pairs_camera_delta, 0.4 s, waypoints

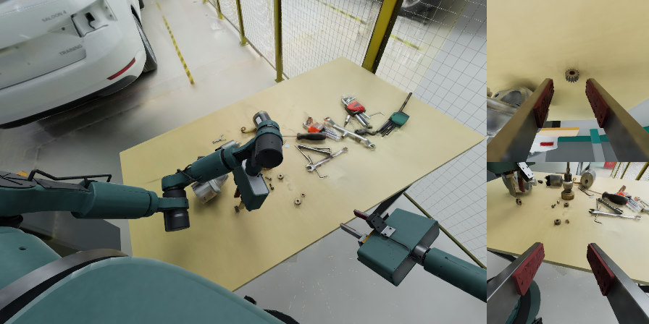R 277 150 535, -43 -18 88, 78 -58 26, 44. L -12 120 661, -24 68 70, 32 73 -60, 34. Base. Head 29 56. Camera 650, -16 -57 -80

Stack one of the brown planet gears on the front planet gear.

R: position x=+0 y=+0 z=+0 grip=+1 | L: position x=-1 y=+25 z=+21 rotation rx=-0.3 ry=-1.3 rz=+0.2 grip=-1
